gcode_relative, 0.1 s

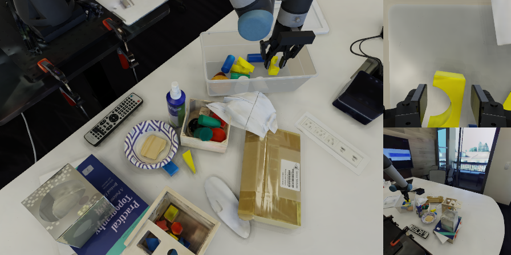R 551 417 41, 10 -9 -99, -70 -72 0, 40. Camera 716 -191 670, -30 34 -89, 74 67 1

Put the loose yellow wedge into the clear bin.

G91 G1 X0.0 Y0.0 Z5.5
